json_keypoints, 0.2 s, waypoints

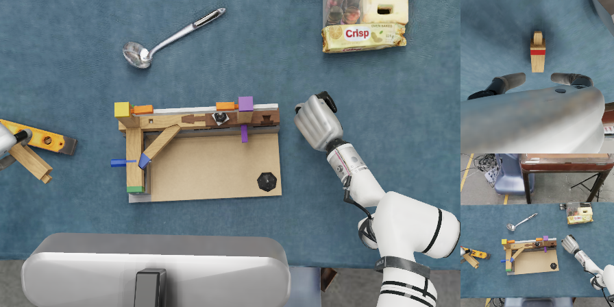R 482 -249 57, 38 -32 -87, 64 77 0, 38, tips 3 96 121, -9 129 148, -17 78 93, -35 75 87, -51 83 81. L 373 366 212, -1 -28 -96, 74 -65 19, 25, tips -2 90 118, 19 115 149, 18 81 75, 34 84 74, 51 87 68. Camera 226 -42 1136, 15 0 -99, 0 -100 0
{"right": {"points": [436.1, -211.5, 161.1, 463.7, -271.6, 56.9, 500.7, -227.2, 57.1], "thumb": [3.1, 96.2, 120.8], "index": [-9.2, 129.2, 148.0], "middle": [-17.3, 78.4, 92.9], "ring": [-34.6, 74.8, 87.4], "little": [-51.3, 83.2, 81.4]}, "left": {"points": [373.1, 399.9, 327.5, 389.1, 351.7, 216.5, 355.9, 380.9, 208.2], "thumb": [-1.9, 90.0, 118.4], "index": [19.2, 114.8, 149.0], "middle": [18.2, 80.5, 75.1], "ring": [33.8, 83.6, 73.5], "little": [50.9, 86.5, 68.4]}}

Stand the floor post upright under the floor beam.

{"right": {"points": [437.0, -211.3, 153.8, 462.5, -273.8, 49.5, 503.8, -224.2, 49.8], "thumb": [3.1, 96.5, 120.4], "index": [-9.3, 128.6, 147.9], "middle": [-17.4, 78.4, 93.1], "ring": [-34.5, 74.8, 87.3], "little": [-51.3, 83.2, 81.3]}, "left": {"points": [373.4, 399.5, 327.8, 380.2, 359.5, 214.4, 365.4, 372.5, 210.7], "thumb": [-1.8, 89.9, 118.8], "middle": [18.3, 80.4, 75.2], "ring": [33.8, 83.6, 73.4], "little": [50.8, 86.6, 68.2]}}
